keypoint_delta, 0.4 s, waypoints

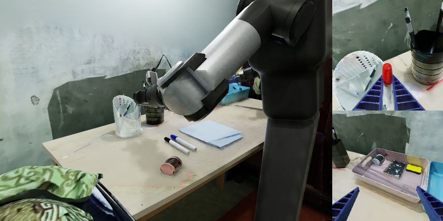R 313 262 1269, -87 32 37, 40 3 92, 103. L -118 300 1018, -49 33 81, 87 26 41, 17. Camera 435, 0 32 95, 100 1 0

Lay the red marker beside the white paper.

R484501496521499540469495439 L507458512485498491515507506
